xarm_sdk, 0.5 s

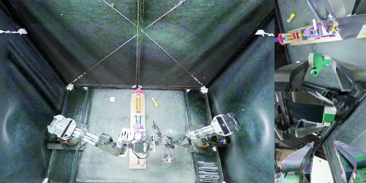R -74 -9 254, -2 99 -11, 59 -8 -80, 34. L -38 64 261, 42 -17 -89, -88 15 -45, 45. Camera -208 17 1216, 45 -1 -89, 2 -100 2
right.set_servo_cartesian([-73.6, -8.8, 253.6, -98.1, -35.9, 6.0])
right.set_gripper_position(472)
left.set_servo_cartesian([-37.7, 63.9, 261.0, -153.3, -4.9, -102.0])
left.set_gripper_position(636)

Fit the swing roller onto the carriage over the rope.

right.set_servo_cartesian([-83.3, -8.3, 250.1, -94.8, -33.6, 3.6])
right.set_gripper_position(480)
left.set_servo_cartesian([-64.1, 57.2, 260.4, -151.3, -5.8, -98.2])
left.set_gripper_position(0)
